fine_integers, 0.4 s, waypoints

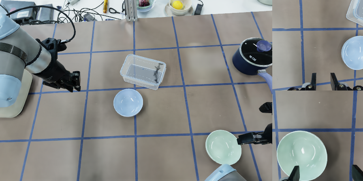R 255 -416 126, 0 17 -99, 0 -99 -17, 88. L 454 210 223, 0 -19 -98, 1 -98 19, 26. Camera 165 -38 793, 43 3 -90, -3 -100 -5
25520,-41577,12601,-29728,-53,-3,8760,45417,20959,22321,29502,116,6,2634

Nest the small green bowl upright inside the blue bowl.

25199,-41426,12122,-29698,-69,-51,8760,45420,20956,22312,29506,107,4,2631
